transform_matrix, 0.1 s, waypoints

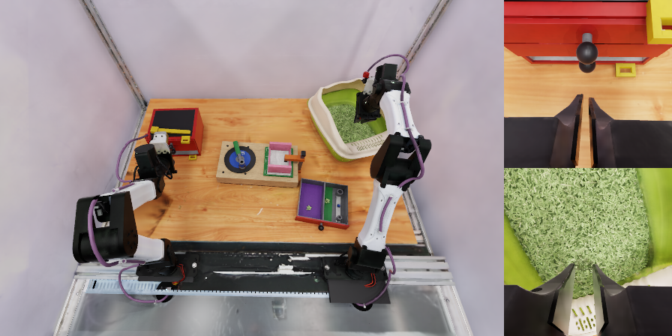R 537 -392 126, 51 -1 -86, -3 -100 0, 18. L 372 349 71, 86 4 -50, 4 -100 0, 7. Camera -115 11 854, 50 2 -86, 2 -100 -2
right matrix: 0.861 -0.025 0.507 0.537 -0.023 -1.000 -0.012 -0.392 0.507 -0.002 -0.862 0.126; gripper: 0.018
left matrix: 0.505 0.042 0.862 0.372 0.021 -0.999 0.036 0.349 0.863 0.000 -0.505 0.071; gripper: 0.007

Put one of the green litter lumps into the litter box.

right matrix: 0.832 -0.116 0.543 0.560 -0.090 -0.993 -0.073 -0.411 0.548 0.012 -0.836 0.113; gripper: 0.000
left matrix: 0.503 0.036 0.864 0.371 0.021 -0.999 0.029 0.348 0.864 0.003 -0.503 0.071
